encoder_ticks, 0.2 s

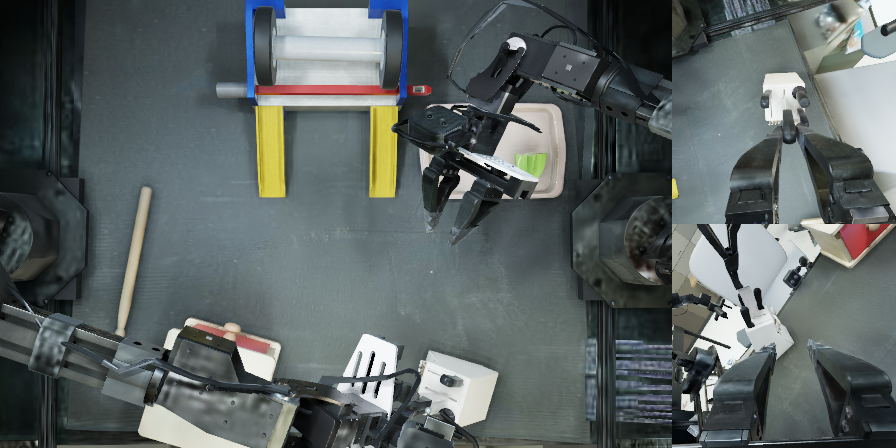R joints -39 5 31 65 91 -87, 9 -138 190, -87 35 -34, 49 59 -64, 27. L joints -19 19 -15 4 43 -6, -188 -92 224, -19 -64 -75, -96 27 1, 11. Camera -1 1 854, 3 -1 -100, 1 -100 1
1602,2104,2402,2791,3081,1059,27,1829,2268,1883,2092,2542,1975,11

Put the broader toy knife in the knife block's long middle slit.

1602,2104,2402,2791,3081,1059,27,1830,2277,1879,2093,2536,1977,0
